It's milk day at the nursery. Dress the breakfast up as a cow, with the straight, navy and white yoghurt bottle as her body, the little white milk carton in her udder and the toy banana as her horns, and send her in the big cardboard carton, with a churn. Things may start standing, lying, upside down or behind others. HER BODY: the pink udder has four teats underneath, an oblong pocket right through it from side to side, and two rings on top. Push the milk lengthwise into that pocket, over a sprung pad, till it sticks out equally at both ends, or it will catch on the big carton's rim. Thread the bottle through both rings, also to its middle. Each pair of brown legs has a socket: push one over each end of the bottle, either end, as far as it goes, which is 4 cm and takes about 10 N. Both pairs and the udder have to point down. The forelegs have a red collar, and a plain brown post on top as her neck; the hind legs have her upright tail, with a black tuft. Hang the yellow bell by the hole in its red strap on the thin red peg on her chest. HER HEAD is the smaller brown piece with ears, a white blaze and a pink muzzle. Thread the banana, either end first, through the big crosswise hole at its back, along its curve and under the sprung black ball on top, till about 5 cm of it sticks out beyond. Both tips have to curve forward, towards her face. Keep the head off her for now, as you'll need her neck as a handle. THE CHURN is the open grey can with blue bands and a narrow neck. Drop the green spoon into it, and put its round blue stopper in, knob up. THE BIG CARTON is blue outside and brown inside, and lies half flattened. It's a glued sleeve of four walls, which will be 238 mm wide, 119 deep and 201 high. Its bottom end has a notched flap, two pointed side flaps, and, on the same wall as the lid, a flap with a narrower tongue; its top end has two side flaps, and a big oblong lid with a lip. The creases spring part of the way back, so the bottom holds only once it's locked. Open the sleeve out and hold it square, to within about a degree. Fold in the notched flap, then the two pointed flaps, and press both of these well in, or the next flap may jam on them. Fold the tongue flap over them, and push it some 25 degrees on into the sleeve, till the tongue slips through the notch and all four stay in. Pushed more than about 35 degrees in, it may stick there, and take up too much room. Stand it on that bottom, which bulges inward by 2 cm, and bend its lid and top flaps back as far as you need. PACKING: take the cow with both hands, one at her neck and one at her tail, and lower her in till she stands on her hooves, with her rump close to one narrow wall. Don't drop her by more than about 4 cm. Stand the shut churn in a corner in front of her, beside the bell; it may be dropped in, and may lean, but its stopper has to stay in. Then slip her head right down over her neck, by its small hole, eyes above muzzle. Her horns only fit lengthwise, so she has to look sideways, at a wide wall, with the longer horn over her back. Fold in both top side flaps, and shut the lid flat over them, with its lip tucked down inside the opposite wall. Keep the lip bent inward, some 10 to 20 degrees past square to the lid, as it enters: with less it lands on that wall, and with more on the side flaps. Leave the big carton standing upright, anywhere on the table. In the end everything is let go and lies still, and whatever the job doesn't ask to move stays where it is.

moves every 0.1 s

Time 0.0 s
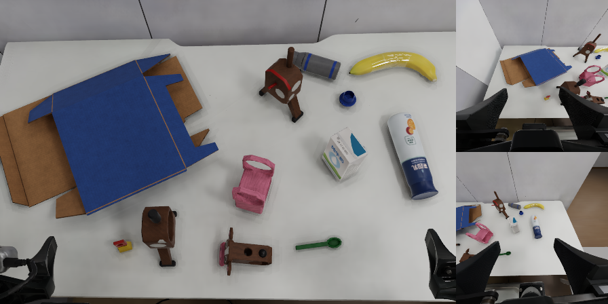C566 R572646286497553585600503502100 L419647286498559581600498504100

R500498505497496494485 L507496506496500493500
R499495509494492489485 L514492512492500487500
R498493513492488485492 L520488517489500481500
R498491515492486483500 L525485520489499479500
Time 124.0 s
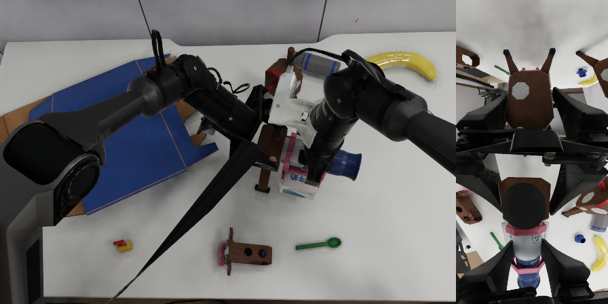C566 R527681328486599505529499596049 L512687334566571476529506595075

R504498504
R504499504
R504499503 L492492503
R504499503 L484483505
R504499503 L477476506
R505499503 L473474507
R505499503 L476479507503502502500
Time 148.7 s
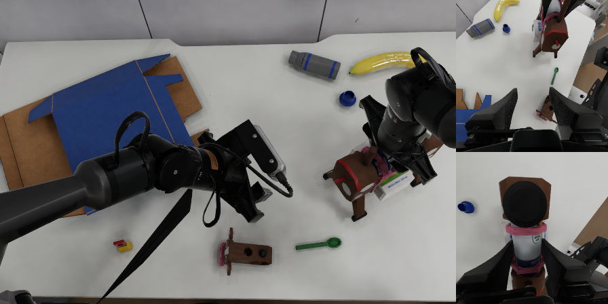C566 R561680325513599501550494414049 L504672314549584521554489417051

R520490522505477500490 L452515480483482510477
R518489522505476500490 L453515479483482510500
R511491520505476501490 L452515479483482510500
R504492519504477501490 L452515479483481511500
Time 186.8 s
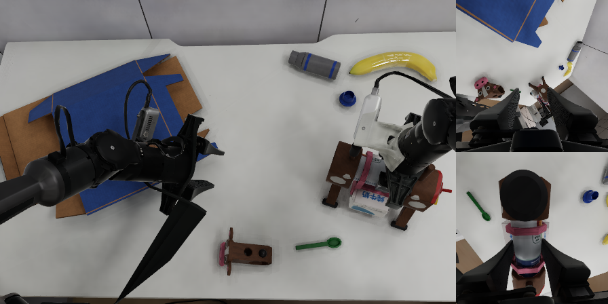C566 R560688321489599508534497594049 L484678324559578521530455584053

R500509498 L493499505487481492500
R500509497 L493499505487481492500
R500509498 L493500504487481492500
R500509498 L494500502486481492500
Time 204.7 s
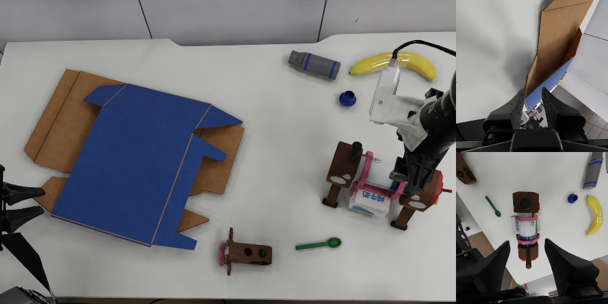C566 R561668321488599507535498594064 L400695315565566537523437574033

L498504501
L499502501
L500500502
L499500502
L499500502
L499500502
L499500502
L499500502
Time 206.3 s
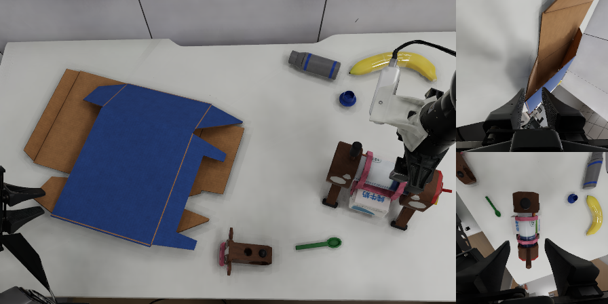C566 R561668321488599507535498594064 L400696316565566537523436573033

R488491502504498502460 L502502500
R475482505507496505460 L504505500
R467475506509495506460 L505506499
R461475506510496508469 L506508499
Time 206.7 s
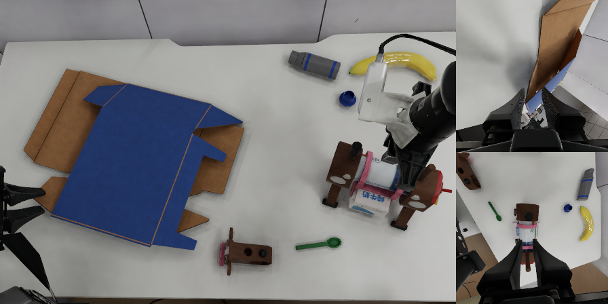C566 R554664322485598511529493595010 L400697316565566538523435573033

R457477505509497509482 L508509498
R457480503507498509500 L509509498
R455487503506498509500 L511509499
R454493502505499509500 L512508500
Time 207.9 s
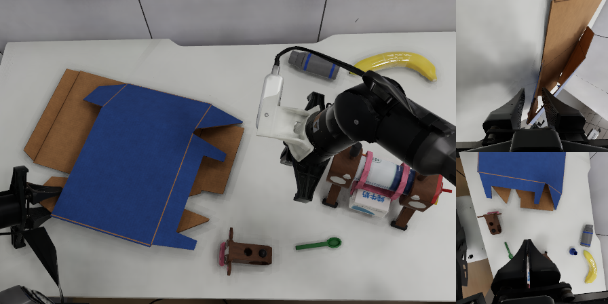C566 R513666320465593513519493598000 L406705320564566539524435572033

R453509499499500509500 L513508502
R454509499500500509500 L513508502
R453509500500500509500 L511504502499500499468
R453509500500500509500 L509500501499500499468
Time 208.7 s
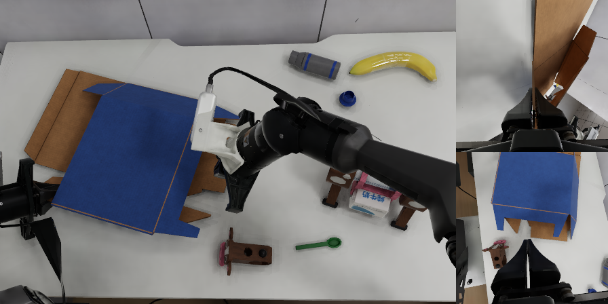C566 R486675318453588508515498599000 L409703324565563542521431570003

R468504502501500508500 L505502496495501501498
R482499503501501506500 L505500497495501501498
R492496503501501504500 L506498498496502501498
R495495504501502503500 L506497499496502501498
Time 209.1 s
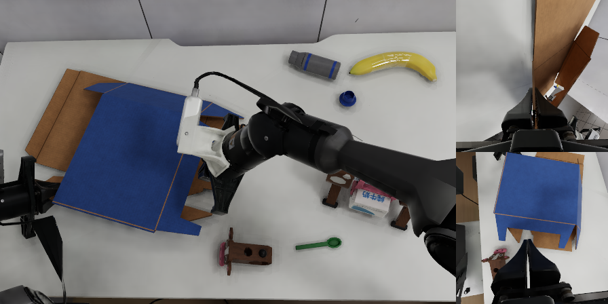C566 R479677318449585507513500599000 L409703324565564541521433572003

R496496504501502503500 L506495501491502503498
R496496504501502502500 L506495503486501504498
R496496504501502502500 L505495503481501505498
R497496504501502502500 L504496503479500505498
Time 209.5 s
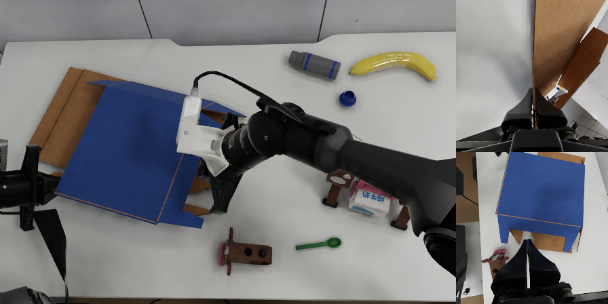C566 R479677318448585507513499599000 L411701326562571531524444579003

R497497503501502502500 L504496503479500506498
R497497503501502502500 L505496503479500506498
R497497503501502502500 L505497503479500506498
R497497503501502502500 L504497503479500506498
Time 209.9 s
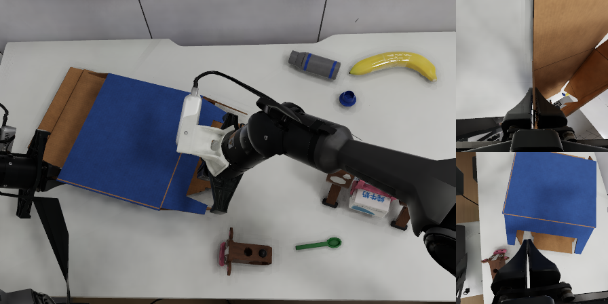C566 R479677318448585507513499599000 L411701329557581515528464589003

R497497503501502502500 L504497503479500506498
R498497503 L505497503478500506498
R499498501 L505499502479499505498
L504500501480499505498
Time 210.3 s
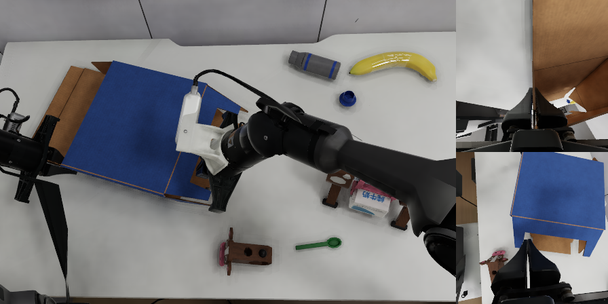C566 R479677319447585509514498599000 L412700331552585498530484594003

L503500499484499504498
L503500499484499504498
L504500500483499504498
L503500499484499504498
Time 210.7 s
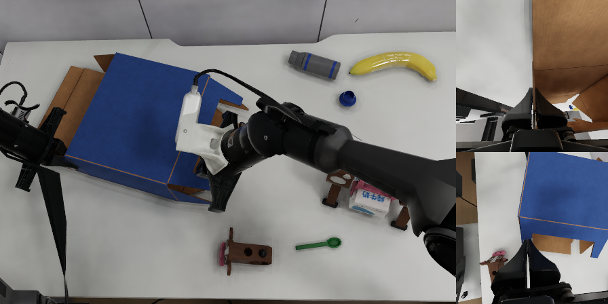C566 R478677319447584509514498599000 L412700333549586487530497595003

L503500497488499503498
L502500494493500502498
L501501494495500501498
L501501493496500501498
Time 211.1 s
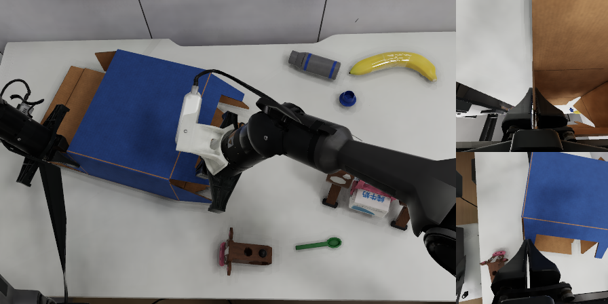C566 R478677319447584509514499599000 L413700334547586482530504595003

L501501493496500501498
L501501493496500501498
L501501493496500501498
L501501493496500501498
L501501494496500500498
L501501495497500500498
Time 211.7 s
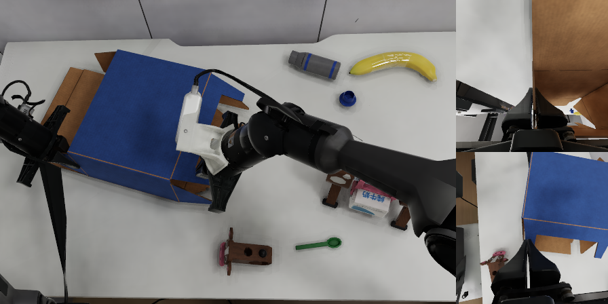C566 R478676319447584509514499599000 L413700333547586481529506596003

L501500496
L501500497
L501500497
L501500498
L500500497
L501500497
L501500497
L500500497
L500500498
L501500497
L501500497
R504510503 L500500498
R508521506500499501500 L500501497
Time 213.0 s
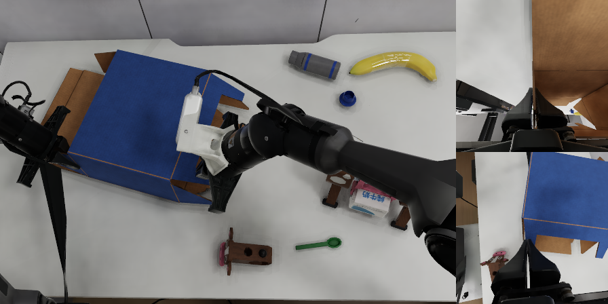C566 R479677319446584509515499599000 L413700333547586480529506596003

R504528506 L500501497
R499532506 L500501498
R493532505 L500501497500500501498
R490531504 L500501497
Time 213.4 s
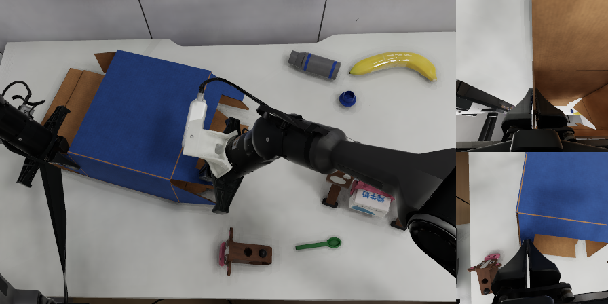C566 R478686321445583509515499599000 L413700333547586480529506596003

R486529504 L500502497
R483527505 L501501497
R479522506 L501501498
R476518506 L501501498
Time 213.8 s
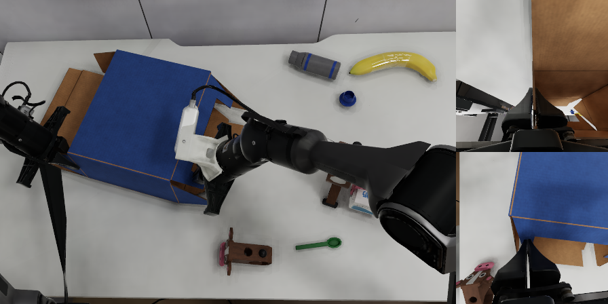C566 R474693322446584508514500599000 L413700333546586480529507596003

R475513507 L501501498
R474510507 L501501498500500501498
R495503501 L501502498501500503498
R517496495 L501502498501500504498
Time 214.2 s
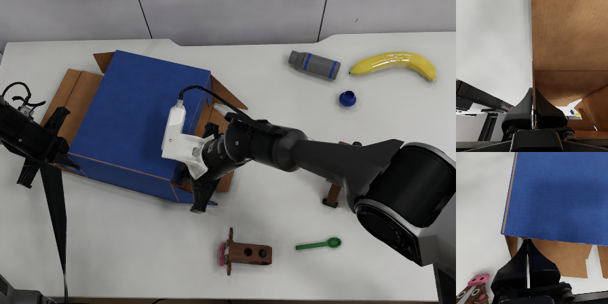C566 R470695323446584508515500599000 L413700332546586480529507596003

R533494490 L501502499502501504498
R540492489 L498501502503500505498
R528495495 L496501504504500505498
R509501485 L496502505504500506498
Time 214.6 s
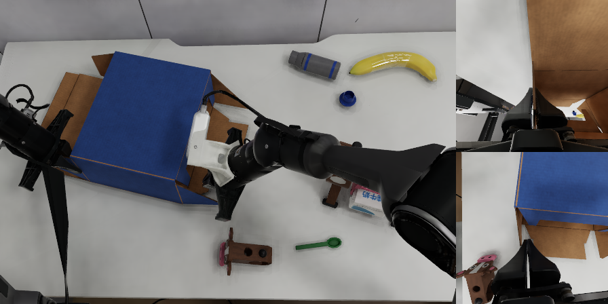C566 R480693320446584508514500599000 L414700330545587479529509595003

R495505473 L496502505504500506498
R491506470 L495503505504500506498
R488517475 L495503505503500505498
R486527482 L495503505503500504498
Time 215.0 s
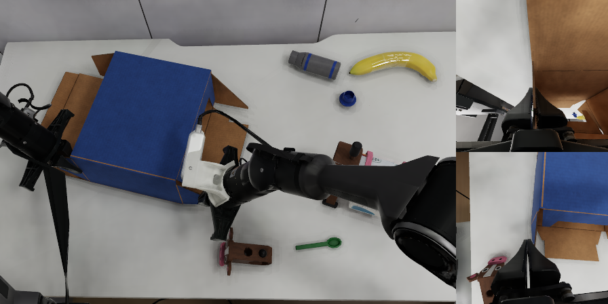C566 R477695312446584509514499599000 L414699330543588479529509595003

R489527489 L495503505503500504498
R496523499 L495503505503500503498
R501517509 L495503505503500503498
R504512516 L495503505503500503498
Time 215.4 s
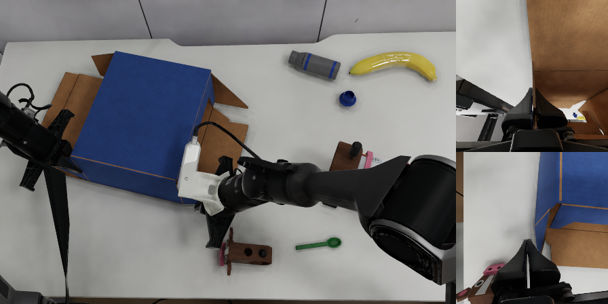C566 R475702311446583509514498599000 L414700330542588479529509595003

R504509522 L495503505503500503498
R502505523 L495503505503500503498
R500504522 L495503505503500503498
R498503522 L495503505503500503498
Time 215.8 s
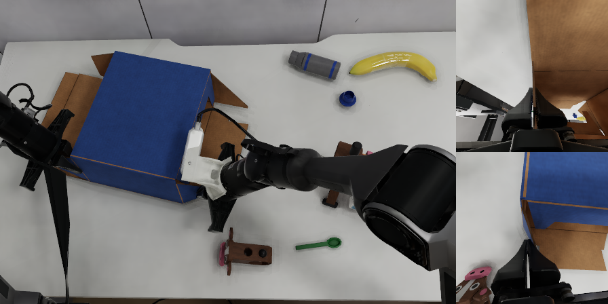C566 R475703318445583510515498599000 L414700331542589480528509596003

R496503523 L496502504503500502498
R492503523 L497501502
R489502522 L498500501
R485502518500499502500
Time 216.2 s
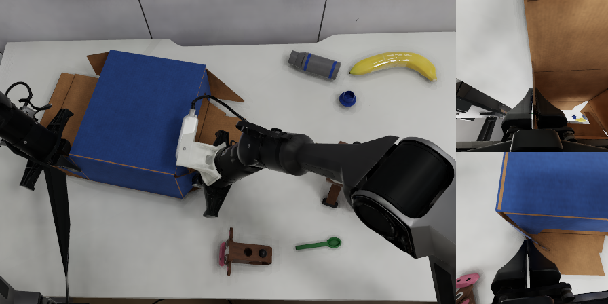C566 R473703324445583509514499599000 L413700331540590481528508596003

R482501516501499506500
R479500513501498510500
R475499512501498513500
R493493505501498510500 L503500500
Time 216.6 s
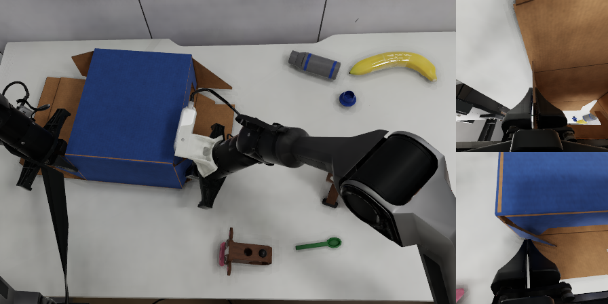C566 R469705329439578510515500599000 L411700331539590482528507596002

R512487499501498506500 L504500500
R527484494501498503500 L505500500
R535485492500498502500 L505500500
R531488508 L504500500
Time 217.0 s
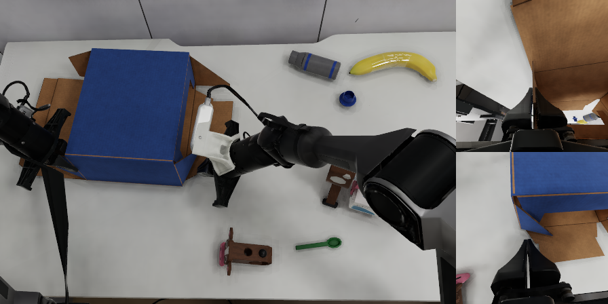C566 R476701329436576511515498599000 L412700332538591482528507596003

R524490522499497501500 L504500500
R516491525499497501500 L503500500
R514491528499497501500
R514494530499497500500
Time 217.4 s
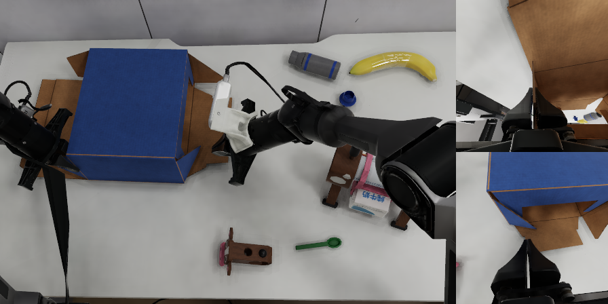C566 R483697338435575513517497599000 L412700332539590482529507595003

R513497528498497500500
R515498529498497499500
R516498531498497499500
R514498528498497499500
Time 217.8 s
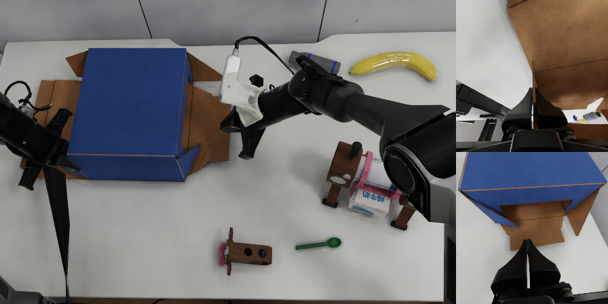C566 R488694351435575513516497599000 L413700332539590482529507596003

R515497530498497499500
R516498531497497499500
R515499528497497499500
R514503530497497499500
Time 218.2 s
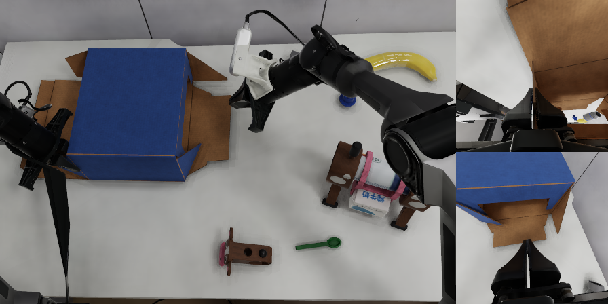C566 R492692362434574513516497599000 L413700332539590482529507596003

R512507532498497499500
R510509529498497499500
R506521525497497498500
R502532521497497498500
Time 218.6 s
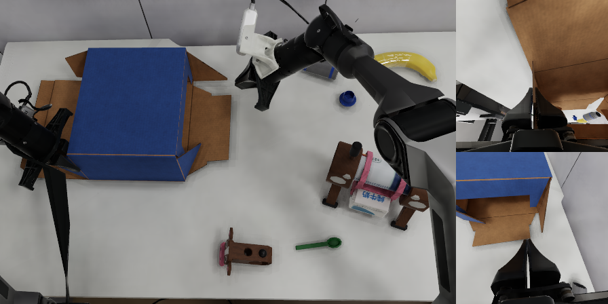C566 R494694375434574513516497599000 L413700332539590482529507596003

R501531513497498498500
R499526496497498499500
R496519483498498499500
R492513476
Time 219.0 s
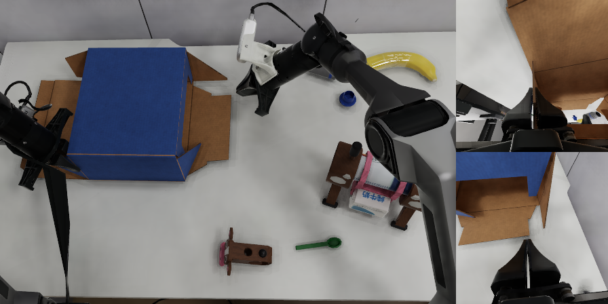C566 R495703375435575510515500599000 L413700332539590482529507596003

R488507473
R483500475
R480498478
R476497483
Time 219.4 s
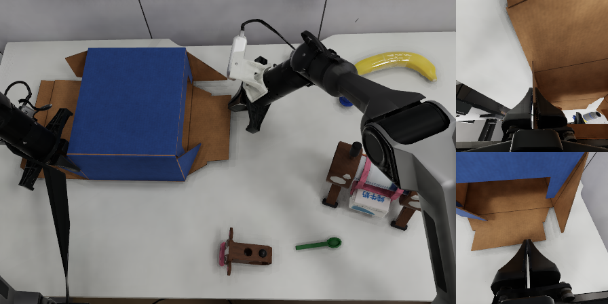C566 R489704366435576510515500599000 L413700332539590482529507596003

R474498486
R473498491
R474498495
R475498500
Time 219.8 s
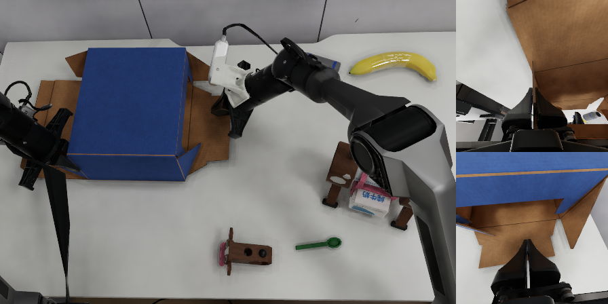C566 R480703364434575510514499599000 L413700332539590482529507596003

R476501502
R495502498505497495500
R512500492510496490500
R525497489514495486500
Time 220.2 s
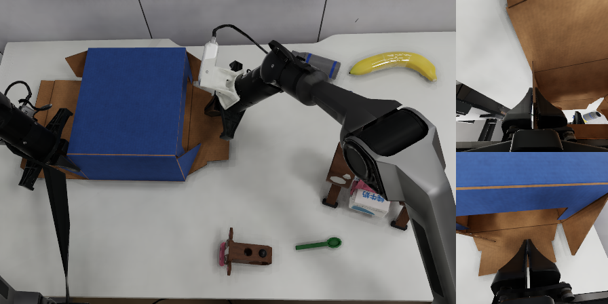C566 R479703363439578513513493599000 L413700332539590482529507596003

R528493489517494485500
R528494489518494485500
R528497488518495485500 L500500500499500499498
R527506482518497486500
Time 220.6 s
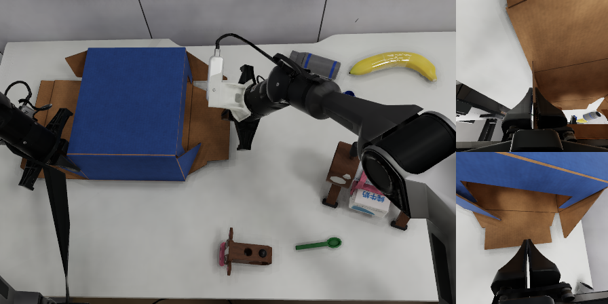C566 R489700358451583526506474596000 L413700332539590482529507596003

R526513476518499486500 L500500500499500497498
R518511482513500491500
R514512480509497493500
R513512476506495494500
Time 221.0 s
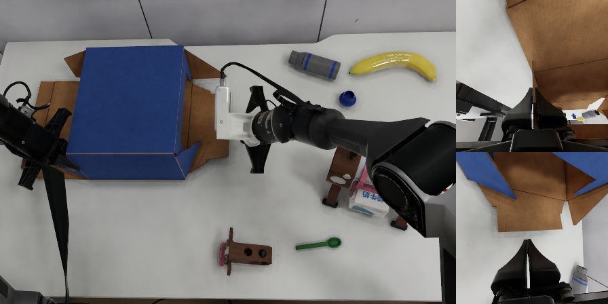C566 R495704351460584536502462592000 L413700332541589482529507596003

R515516469504494493500 L501500499499501498498
R511514474503494494500 L501500499
R501499498509497499500
R492485519515500505500
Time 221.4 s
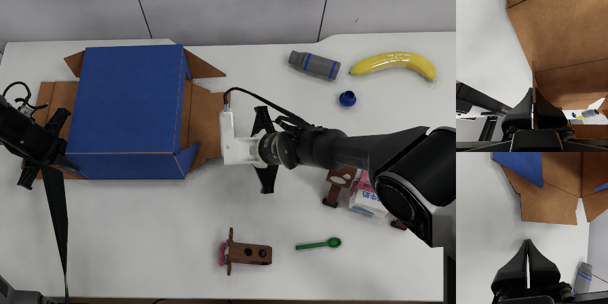C566 R498707344462584539497457590000 L412700332543589481529507596003

R491482523514501506500
R496488504510498504500
R500494486506495502500
R501498478504494501500
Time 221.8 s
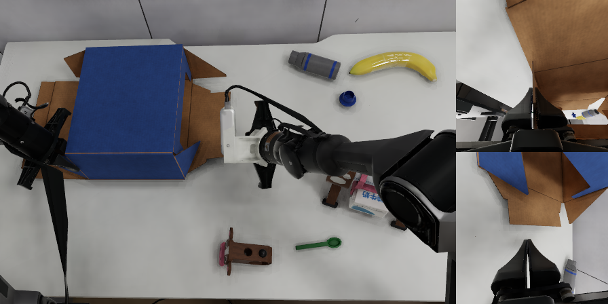C566 R498703346459578548498447585000 L412700332543588481529507596003

R500499484502495500500
R499498488502496500500
R500498489502497500500
R500498489503496501500
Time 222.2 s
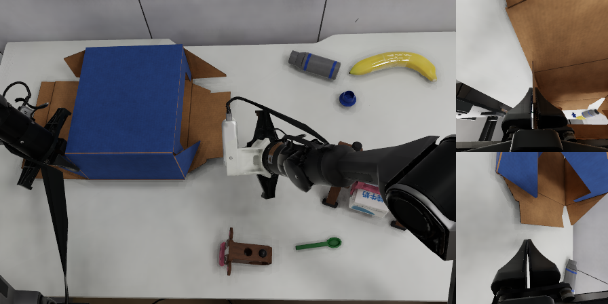C566 R498703341457577548496446584000 L412700332543588481529507595003

R500499490503496500500
R499498491502497500500
R499498490502497500500
R500498490502497500500
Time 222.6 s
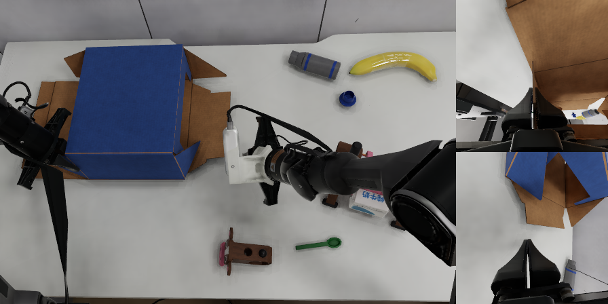C566 R498702338455576548494444583000 L412700332543588481529507595003

R500499492502497500500
R499500496
R499500498
hold
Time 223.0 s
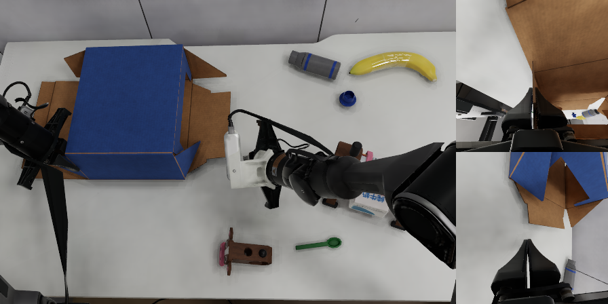C566 R498702337455575548494443582000 L412700332543588481529506595003

hold
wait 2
L501499500
L502498499501500500498
L502498499
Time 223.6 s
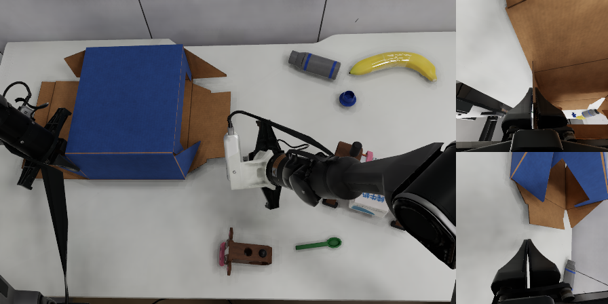C566 R498702337454575548493443582000 L413700332543588481529506595003

L502497499502502500498
L500497499502505500498
L499498499502507500498
L498497499501509500498
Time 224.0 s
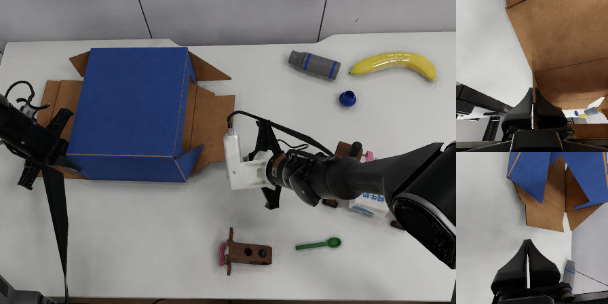C566 R498702337454575548492443582000 L413700332543588480533505594003

L496497500501510501498
L495497500501511501498
L494497501501511502498
L494497501501511502498
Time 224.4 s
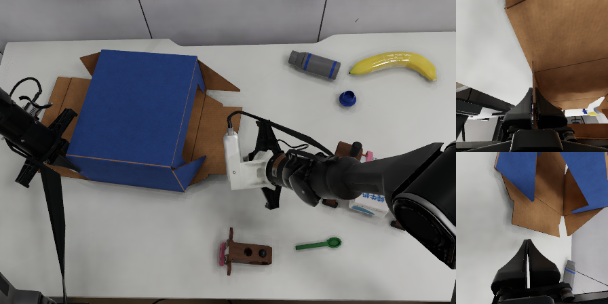C566 R498702337454575548492443582000 L413700332542588476543505590003

L494497502501511502498
L494497501501511502498
L494497501501510502498
L494498500501507503498
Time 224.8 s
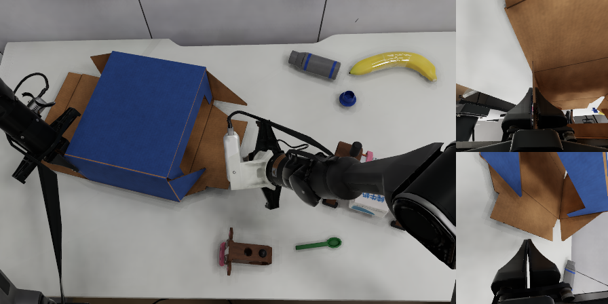C566 R498702337454575548492443582000 L413700332539588472552504585003

L495498500501504505498
L495499500502502506498
L495499501502501507498
L494500501503501508498
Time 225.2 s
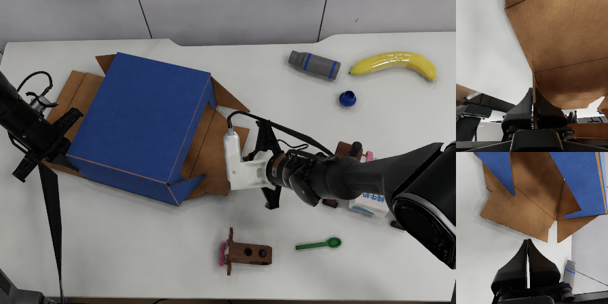C566 R498702337454575548492443582000 L413700332535589471555505583003

L494501501503500508498
L494501501503495507498
L493501501503491505498
L493501501502487504498
